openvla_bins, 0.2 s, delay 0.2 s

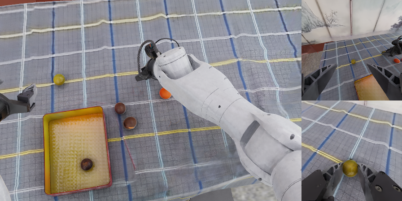R -3 -106 1010, -29 -13 95, 87 -46 20, 32. L -332 -38 740, 11 -50 86, 99 14 -5, 79. Camera 901, 0 -40 -92

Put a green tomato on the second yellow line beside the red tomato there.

131 122 109 127 129 127 163 128 128 128 128 128 128 255
